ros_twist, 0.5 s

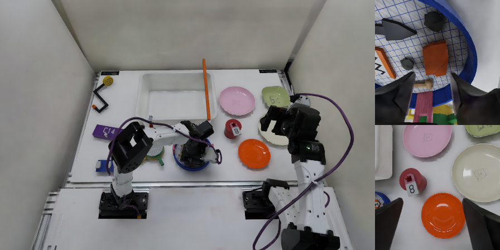R 250 -309 244, 87 4 -49, -6 -98 -18, 87. L 192 26 29, -5 -15 -99, -97 26 1, 51. Camera -201 36 959, 52 0 -85, -1 -100 0

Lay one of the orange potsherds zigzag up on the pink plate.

right_twist: {linear: {x: 0.000, y: 0.000, z: 0.000}, angular: {x: 0.00, y: 0.00, z: 0.00}}
right_gripper: {position: 0.087}
left_twist: {linear: {x: 0.000, y: -0.001, z: -0.006}, angular: {x: 0.00, y: 0.00, z: 0.00}}
left_gripper: {position: 0.051}
